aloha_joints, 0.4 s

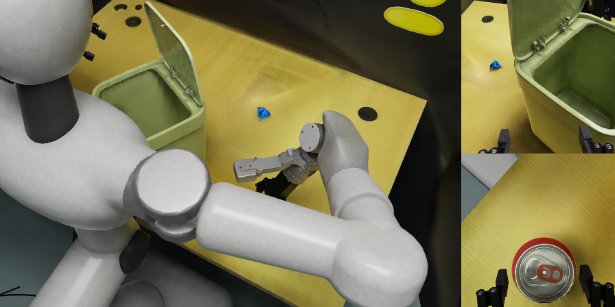R joints 99 79 -124 -110 14 -22 73, 233 -274 114, -32 32 -89, 71 70 0, 71. L joints 55 74 -62 -119 -58 23 -67, 308 225 343, 25 -83 -50, -96 -29 0, 68. Camera -247 -454 1049, 51 28 -82, 49 -87 0
[0.961, 1.294, -1.077, -2.077, -1.009, 0.396, -1.162, 0.97, 1.719, 1.386, -2.157, -1.914, 0.251, -0.380, 1.270, 1.00]

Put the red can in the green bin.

[0.961, 1.294, -1.077, -2.077, -1.009, 0.396, -1.162, 1.00, 1.690, 1.369, -2.169, -1.918, 0.226, -0.368, 1.227, 1.00]
